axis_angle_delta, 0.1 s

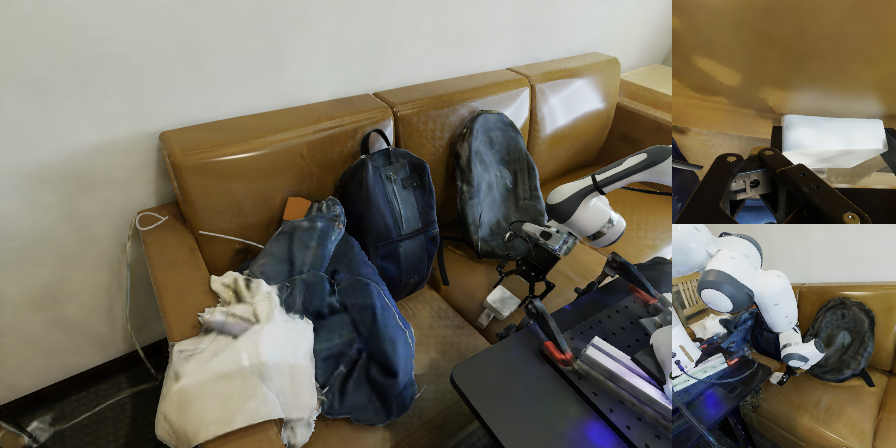R 349 -136 31, -12 66 -74, -98 -20 -2, 73. Camera 26 617 823, 65 -38 -66, -45 -89 6

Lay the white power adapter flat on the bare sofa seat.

position: -0.9 0.5 -0.2; rotation: -0.49 0.63 0.60 1.2; gripper: 3.3
